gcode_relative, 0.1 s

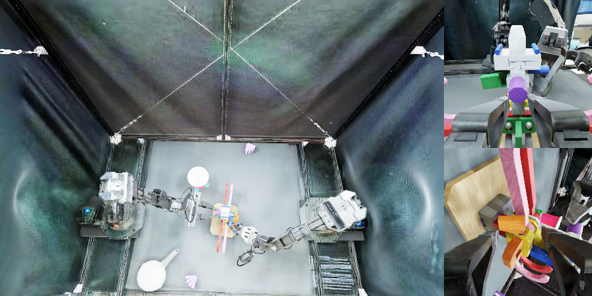R -40 -44 89, 39 76 -52, 9 53 84, 48. L 3 28 133, -15 -99 -2, -99 15 0, 19. Camera -219 16 1240, 44 -1 -90, 1 -100 1

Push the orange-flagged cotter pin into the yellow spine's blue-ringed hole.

T1 G91 G1 X-0.5 Y0.0 Z0.0 A-0.3 B-0.1 C-0.2 S48.0
T2 G91 G1 X0.0 Y0.0 Z0.4 A0.0 B0.0 C0.0 S8.4
